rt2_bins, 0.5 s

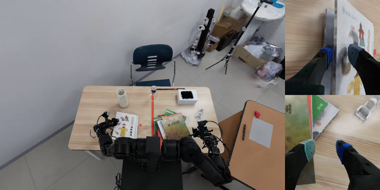R 227 -305 139, 68 17 -72, 23 -97 -1, 31. L 310 287 52, 58 -46 -67, 0 -82 57, 22. Camera -174 41 1218, 53 3 -85, 3 -100 -2

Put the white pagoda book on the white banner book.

0 129 130 128 129 127 129 172 128 122 128 133 130 128 72
